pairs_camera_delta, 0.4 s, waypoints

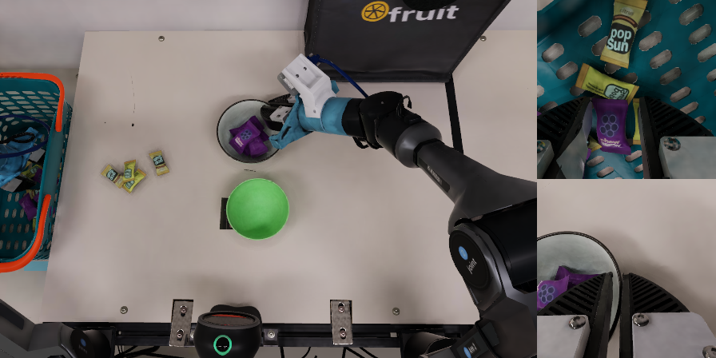R 5 -131 708, -65 -20 74, 63 -68 37, 7. L -534 -16 863, -7 17 98, 53 -83 18, 38. Camera 847, -1 -27 -96

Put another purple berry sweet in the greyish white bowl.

R: position x=+0 y=+0 z=+0 rotation rx=-0.1 ry=-0.1 rz=+0.0 grip=-7 | L: position x=+3 y=+10 z=+6 rotation rx=-1.5 ry=+1.0 rz=-0.2 grip=-5
